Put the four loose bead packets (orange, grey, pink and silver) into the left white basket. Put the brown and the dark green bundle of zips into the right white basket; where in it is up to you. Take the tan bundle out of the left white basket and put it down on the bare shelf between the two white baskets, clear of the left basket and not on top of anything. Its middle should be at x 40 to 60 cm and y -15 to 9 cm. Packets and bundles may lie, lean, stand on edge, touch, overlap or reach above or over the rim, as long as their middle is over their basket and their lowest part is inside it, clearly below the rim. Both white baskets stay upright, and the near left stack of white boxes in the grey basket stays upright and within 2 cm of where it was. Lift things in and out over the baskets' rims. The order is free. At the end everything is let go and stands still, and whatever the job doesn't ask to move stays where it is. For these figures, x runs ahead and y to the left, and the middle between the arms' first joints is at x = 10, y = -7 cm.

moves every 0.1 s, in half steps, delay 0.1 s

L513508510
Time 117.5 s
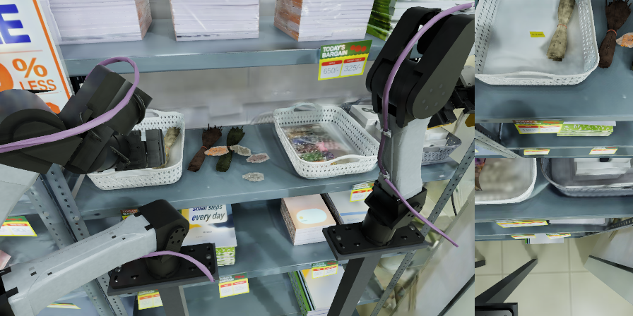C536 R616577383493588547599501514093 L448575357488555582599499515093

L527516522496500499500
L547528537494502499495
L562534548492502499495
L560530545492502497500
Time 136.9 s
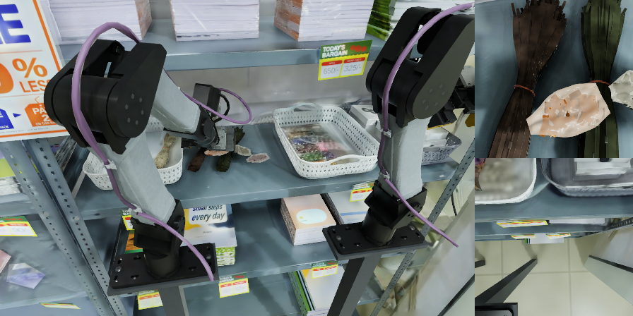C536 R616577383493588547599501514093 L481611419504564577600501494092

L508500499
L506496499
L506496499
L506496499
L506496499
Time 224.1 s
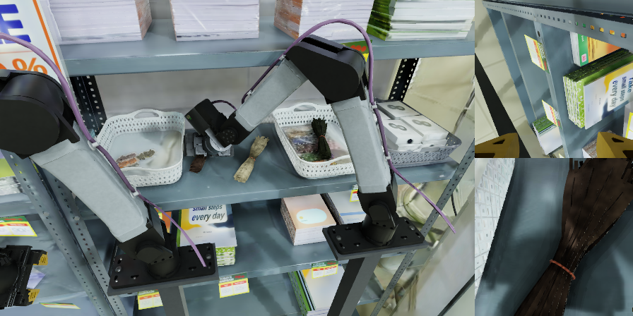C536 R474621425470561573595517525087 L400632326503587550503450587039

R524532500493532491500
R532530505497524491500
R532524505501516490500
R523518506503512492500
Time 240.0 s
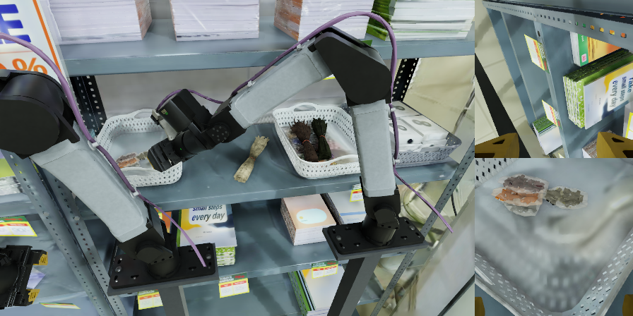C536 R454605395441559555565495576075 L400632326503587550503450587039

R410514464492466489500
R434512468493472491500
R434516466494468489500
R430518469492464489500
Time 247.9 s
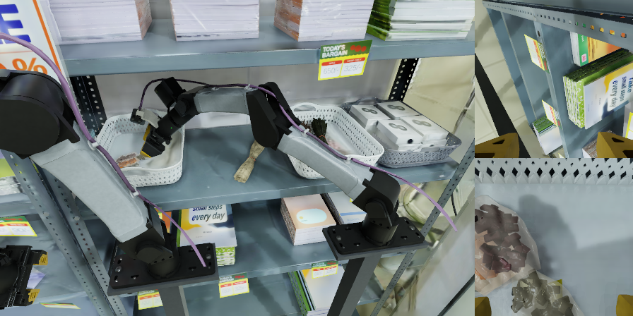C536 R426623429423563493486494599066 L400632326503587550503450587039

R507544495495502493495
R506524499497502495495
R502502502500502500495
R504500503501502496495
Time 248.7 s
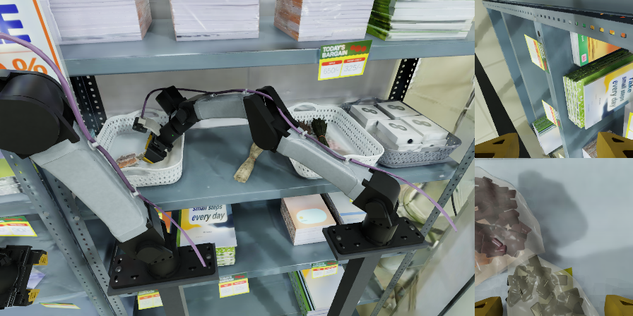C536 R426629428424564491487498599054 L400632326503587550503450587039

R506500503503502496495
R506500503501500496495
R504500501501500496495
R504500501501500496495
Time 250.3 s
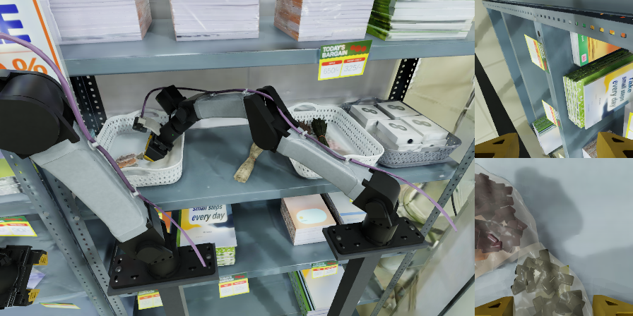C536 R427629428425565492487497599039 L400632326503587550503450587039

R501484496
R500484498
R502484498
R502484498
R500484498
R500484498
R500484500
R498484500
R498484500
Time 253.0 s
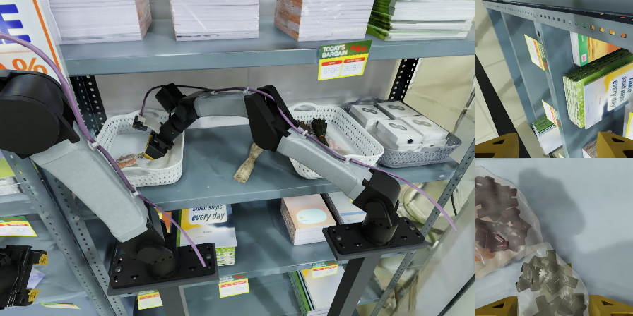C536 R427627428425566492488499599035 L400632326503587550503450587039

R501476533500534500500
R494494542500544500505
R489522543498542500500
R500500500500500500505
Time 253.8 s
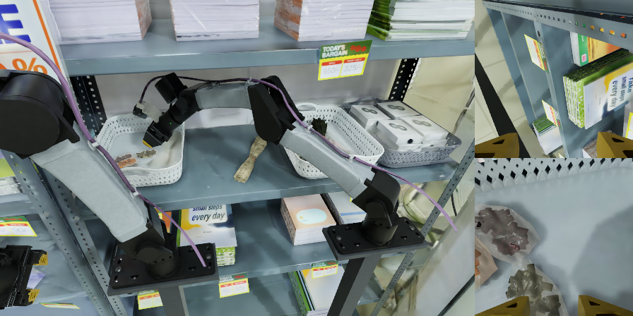C536 R427620433424565504506500600022 L400632326503587550503450587039

R500502498500498500505
R501502496500498500505
R501502496
R500502498500498500505
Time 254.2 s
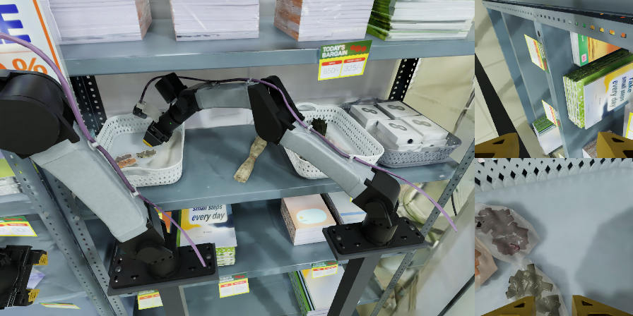C536 R427620433424565504506500600016 L400632326503587550503450587039

R500504498
R500504498500498498505
R501504496500498498505
R500504498
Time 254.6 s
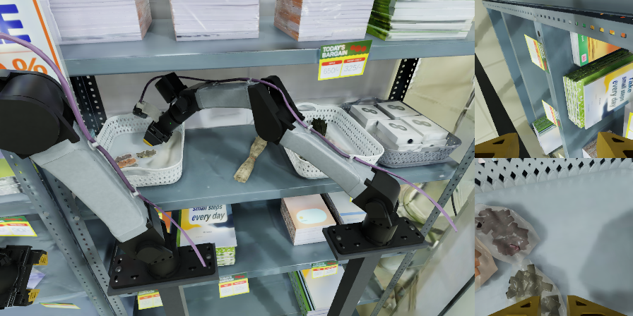C536 R427620433424565504506500600010 L400632326503587550503450587039

R500504498500498500505
R500504498
R500504498500498498505
R500504498500500498505
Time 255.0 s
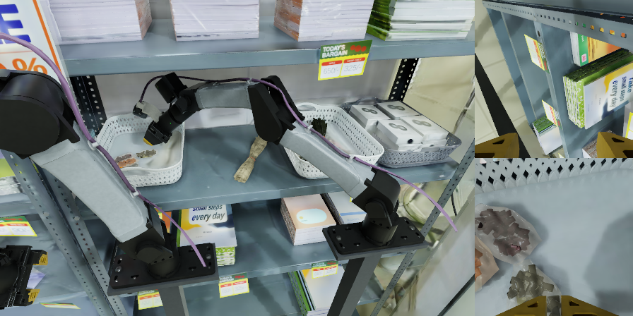C536 R427620433424565504505500600003 L400632326503587550503450587039

hold
R500506500500500500505
R500506500
R497518491500498498540
R494528483499496496540
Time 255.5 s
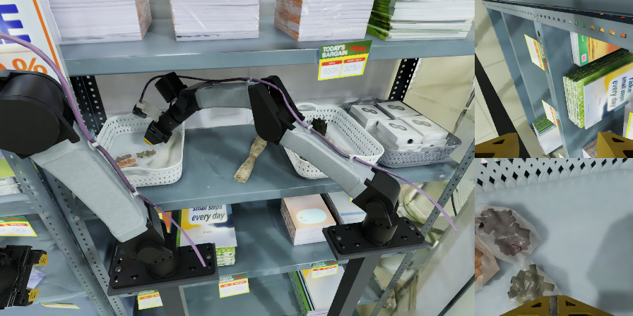C536 R427620433424565504505500600008 L400632326503587550503450587039

R493538479499494496540
R491548476497492495527
R493558479497492493519
R496566485495492493505
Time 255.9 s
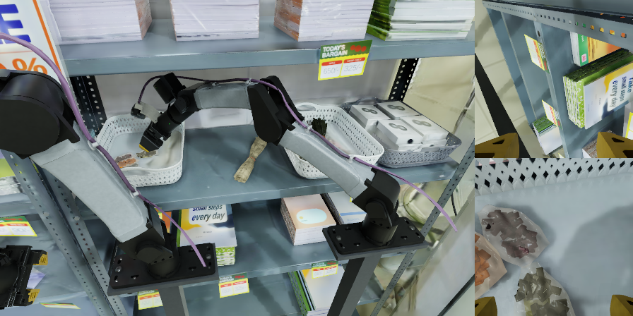C536 R426620431424565503503499600063 L400632326503587550503450587039

R498566490495494493500
R501576490493496491500
R506584489494498489500
R506580489493498491500
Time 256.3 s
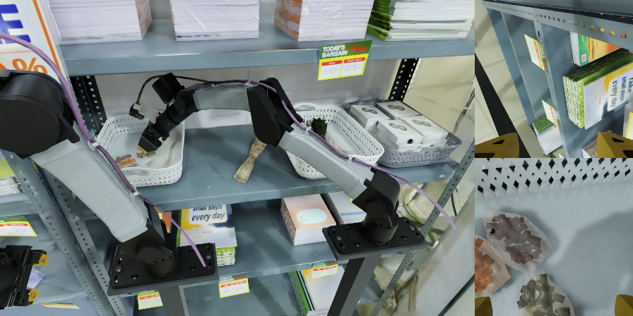C536 R425620431423564502501498600066 L400632326503587550503450587039

R506582489493498491500
R505584491493498491500
R503578492493500493500
R501578492493500493500
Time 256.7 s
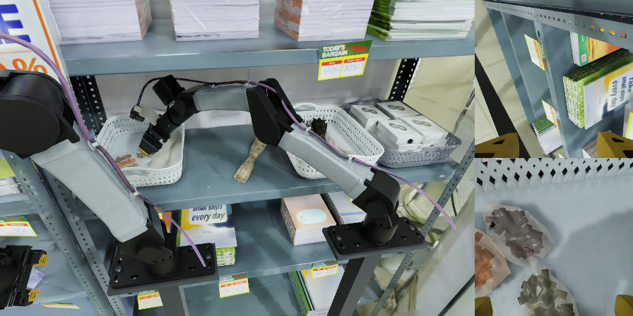C536 R426621430424565501500498600066 L400632326503587550503450587039

R503578492493500493495
R503578492493500493495
R501578492493500493495
R501576492493500493495
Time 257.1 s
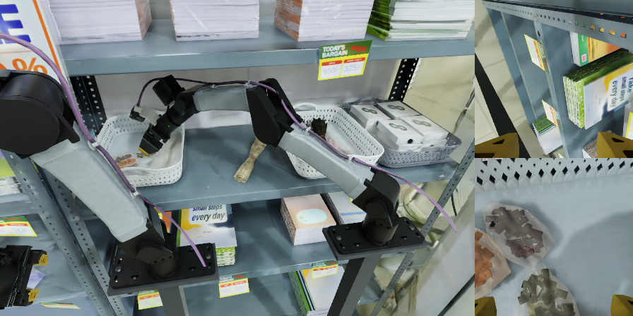C536 R426621430424565501500498600061 L400632326503587550503450587039

R501576492493500493495
R503568492495500493495
R501544494497500495495
R499512496498500500495
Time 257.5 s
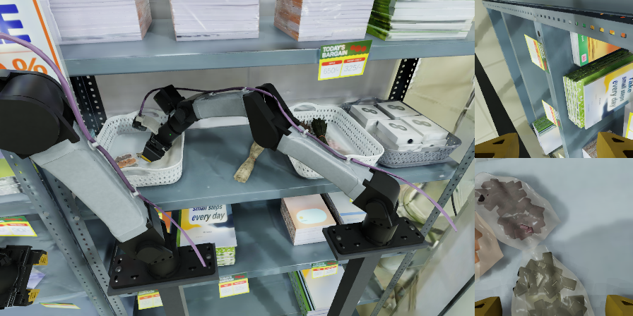C536 R426629430426567500500501600055 L400632326503587550503450587039

R500500500500500500500
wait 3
R500498500
hold
R500498500500500500495
R500498500500500500495
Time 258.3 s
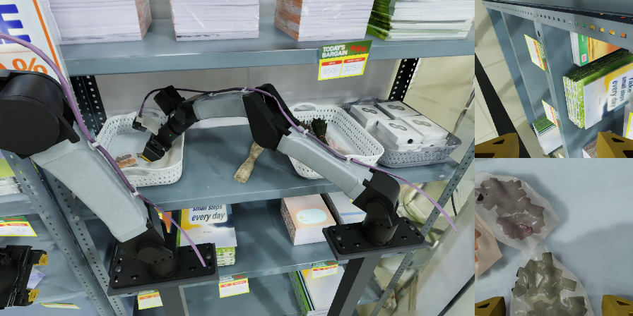C536 R426630430426567500500500600049 L400632326503587550503450587039

R500498500500500500495
R500498500500500500495
R500498500500500500495
R500498500500500500495
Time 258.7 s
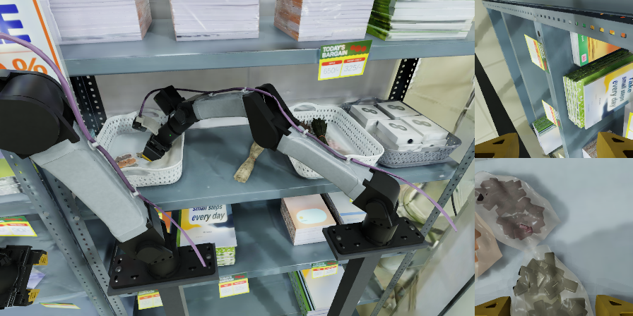C536 R426630430426567500500500600042 L400632326503587550503450587039

R500498500500500500495
R500498500500500500495
R500498500500500500495
R500498500500500500495
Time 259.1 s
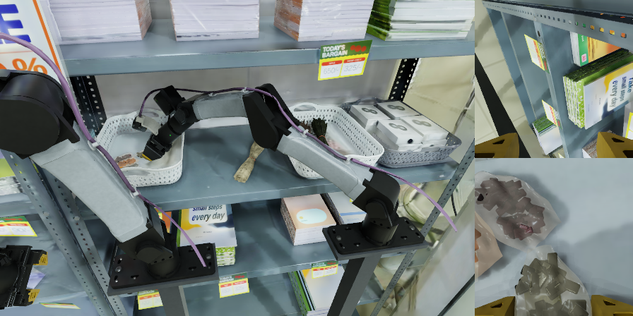C536 R426630430426567500500500600037 L400632326503587550503450587039

R500498500500500500495
R500498500500500500495
R500498500500500500508
hold
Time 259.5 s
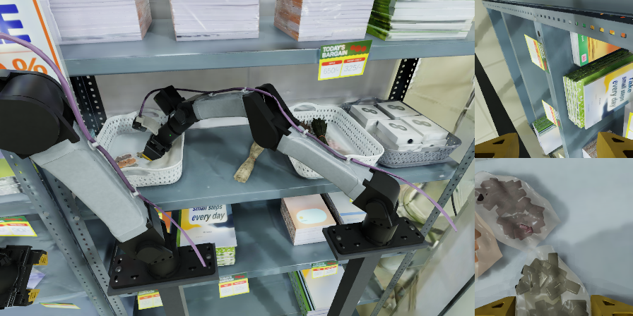C536 R426630430426567500500500600037 L400632326503587550503450587039

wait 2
R501488504498502500500
R503480509498504500500
R504470513498508500500
R507466517498512500500
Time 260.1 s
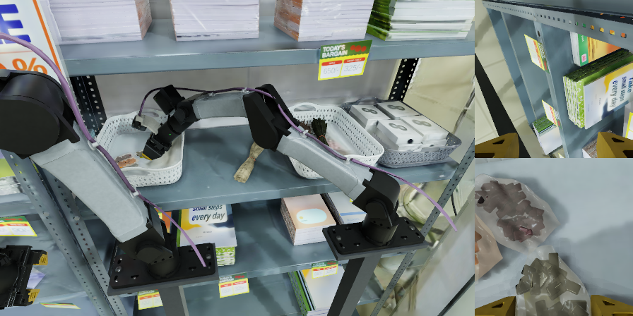C536 R426629430425567500500500600037 L400632326503587550503450587039

R509468524496518499500
R508464529498522500500
R505466533500524500500
R503470537502526500500
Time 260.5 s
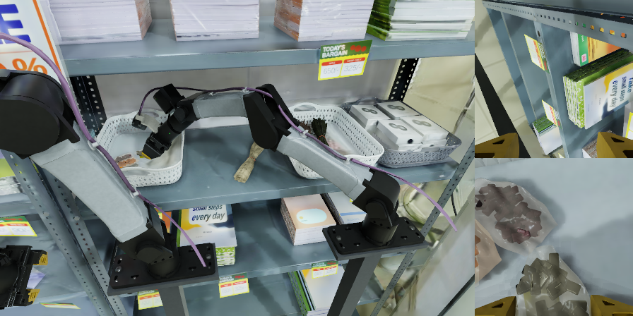C536 R426629430426567501503503600036 L400632326503587550503450587039

R503476537504522501500
R501482533504520503500
R502490529504518501500
R500496526506516501500
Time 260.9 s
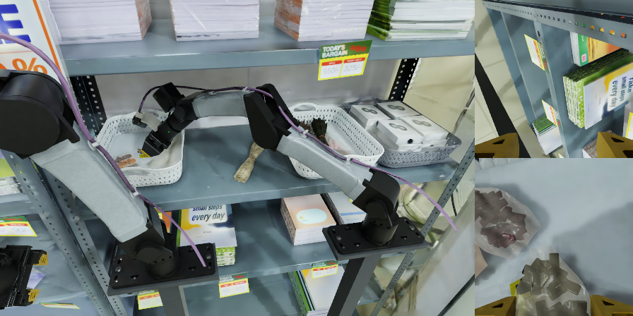C536 R426628432427568505509503600036 L400632326503587550503450587039

R498500526506512503500
R498502524506510503500
R497504522506510503500
R499502522506510503500
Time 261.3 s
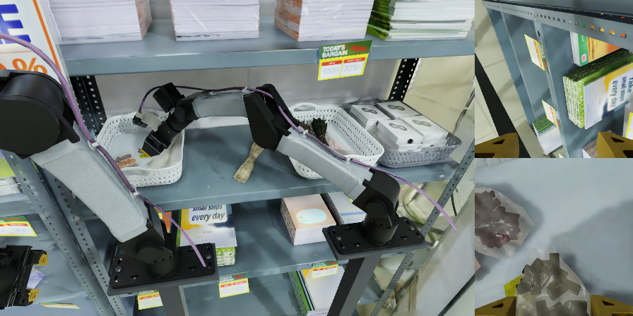C536 R426628433427568506511503599036 L400632326503587550503450587039

R499500522506510503500
R499498522506510503500
R499500520504510503500
R499500520504510501500
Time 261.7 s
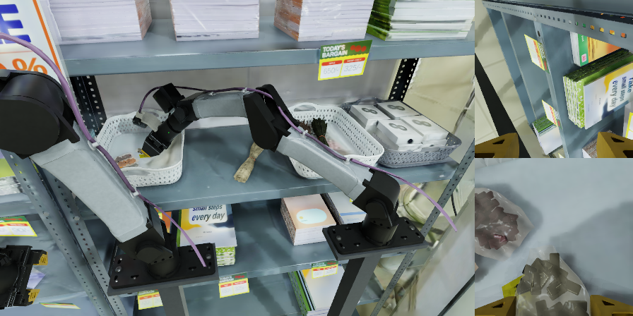C536 R426628433427568506511503599036 L400632326503587550503450587039

R501502518504508501500
R502502514502506500500
R500498510
R499496504
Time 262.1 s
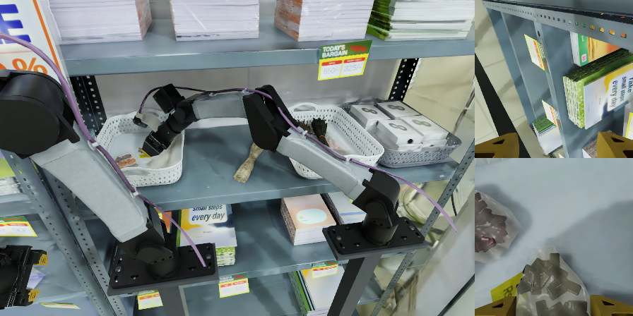C536 R426629434427567510514502599036 L400632326503587550503450587039

hold
hold
hold
hold
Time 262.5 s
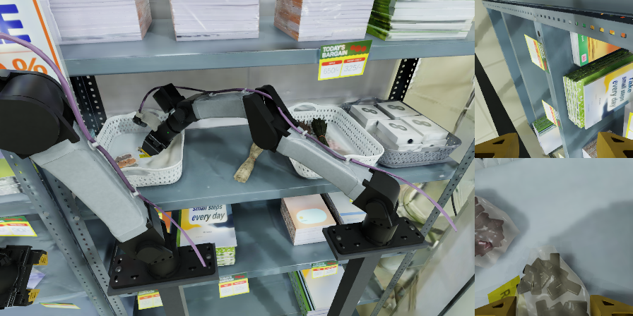C536 R426629435426567510515501599036 L400632326503587550503450587039

R500500498500498500522
R500500498500500500522
R500500498500500500513
hold
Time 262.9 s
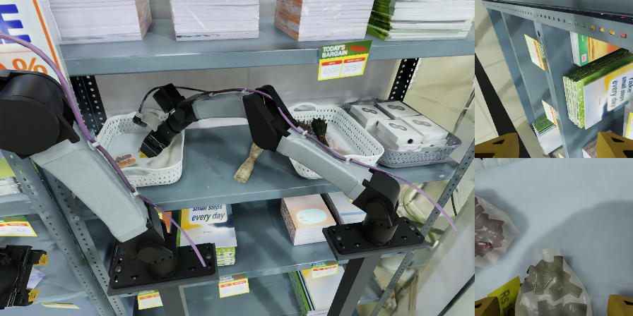C536 R426629435426567510515501599057 L400632326503587550503450587039

R502494500
R500492502
R506474499
R512454498
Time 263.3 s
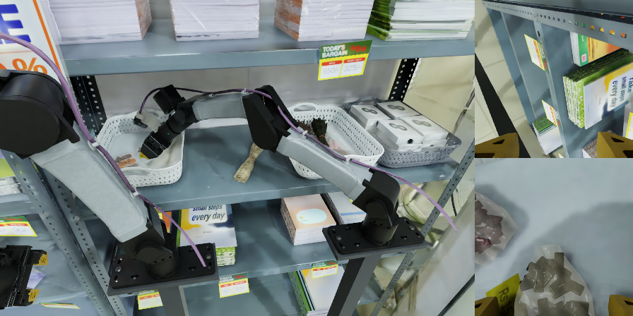C536 R426630435426567510515501599058 L400632326503587550503450587039

R519420497499494504500
R525386494497488508500
R521364497496480516500
R516352498494474523500
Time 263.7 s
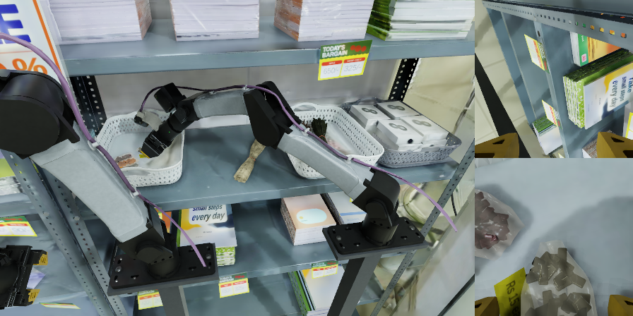C536 R427626434426567509514503599058 L400632326503587550503450587039

R513368496494474523500
R509386491495474521500
R507406483498478516500
R503418480500482512500
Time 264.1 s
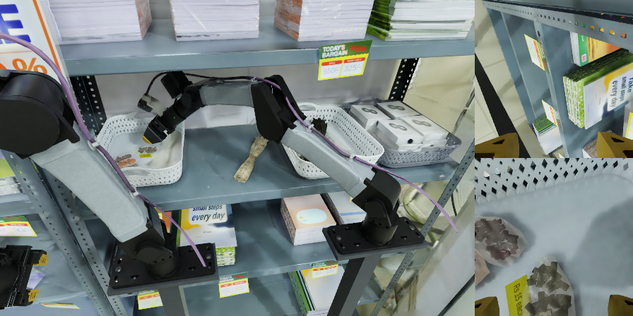C536 R429617437421561502508507599058 L400632326503587550503450587039

R505436481501486508500
R504438484501488508500
R504438486501488506500
R506438489503490507500
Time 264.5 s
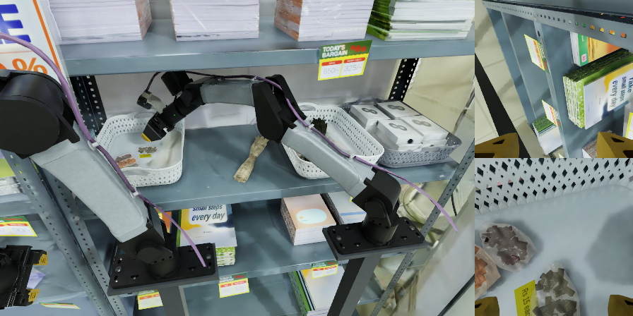C536 R428614435419559498504509600058 L400632326503587550503450587039

R505440493503492507500
R505460497503494505500
R504480499
R504496503
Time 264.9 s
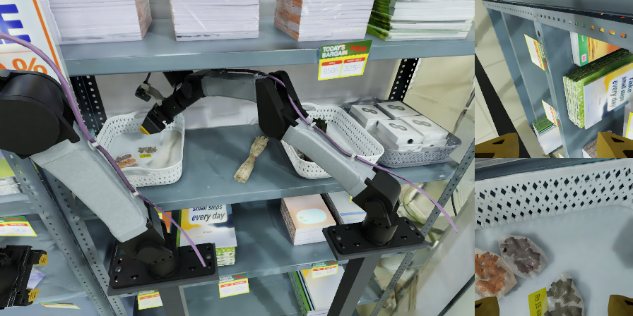C536 R428607434418557496500507600058 L400632326503587550503450587039

R502504502
hold
hold
hold
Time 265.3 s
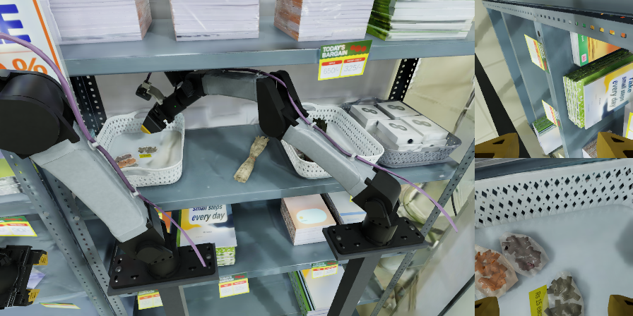C536 R429606434418557495499507600058 L400632326503587550503450587039

R498504502
R498506502
R500506502
R500508500
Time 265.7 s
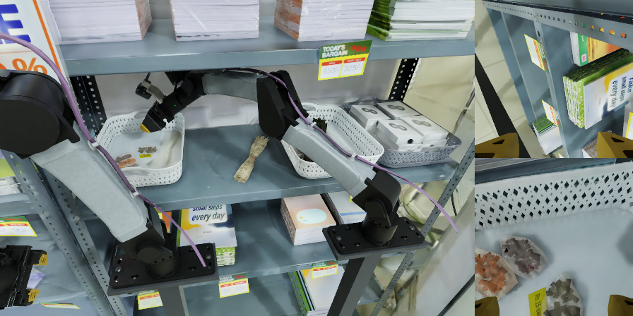C536 R429605434418556495499507600058 L400632326503587550503450587039

R500510500
R500510500
R500510500
R500510500
R500510500
R500510500
R500510500
R500508500
hold
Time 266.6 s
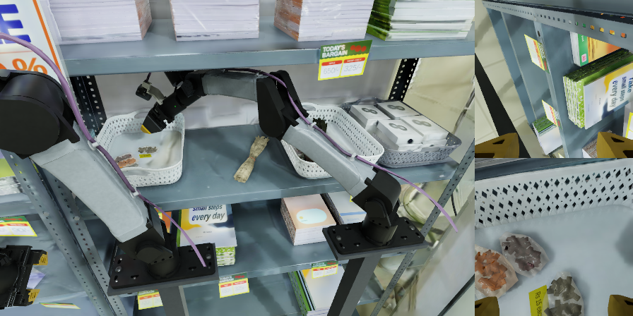C536 R429607434418557495499508600058 L400632326503587550503450587039

R497496504
R495492503
R495490503
R495490503
R495490503
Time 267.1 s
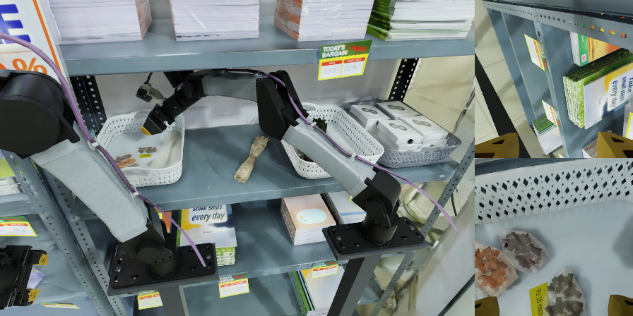C536 R429608434418558495499508600058 L400632326503587550503450587039

R497492504
R497494504
hold
hold
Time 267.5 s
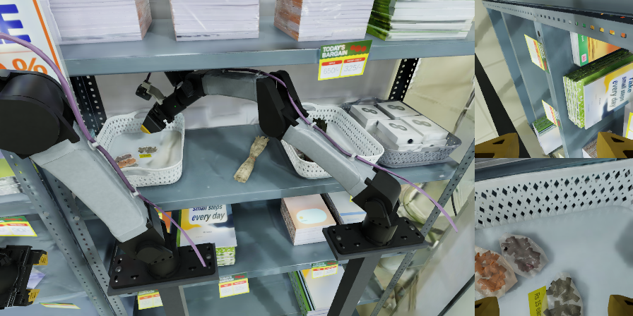C536 R429606434418557495499507600058 L400632326503587550503450587039

R500504500
R502508500
R502510500
R502508500
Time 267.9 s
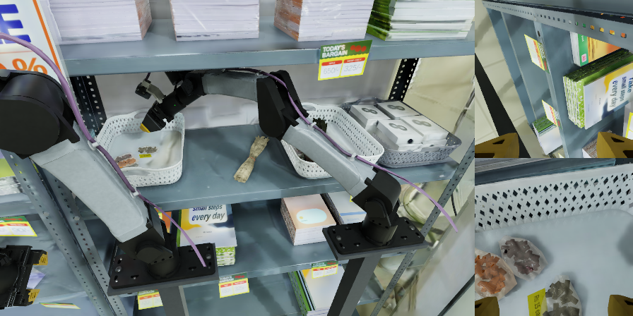C536 R429605434417556496499507600058 L400632326503587550503450587039

R500508498
